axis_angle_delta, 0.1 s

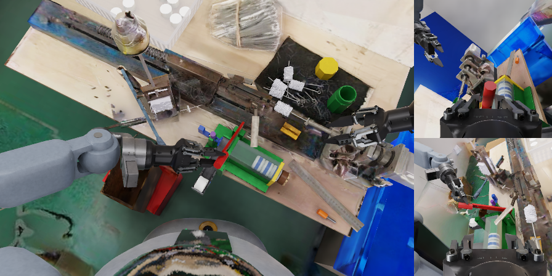R 358 -273 274, -7 79 -61, 82 -30 -49, 55. L 303 -27 182, 8 -95 -29, -60 19 -77, 26. Camera 116 -6 1044, 27 2 -96, 7 -100 0

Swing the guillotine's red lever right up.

right position: 0.0 0.0 0.0; gripper: 5.6
left position: 2.0 -1.4 2.2; rotation: -0.14 0.96 0.25 8.0; gripper: 2.5
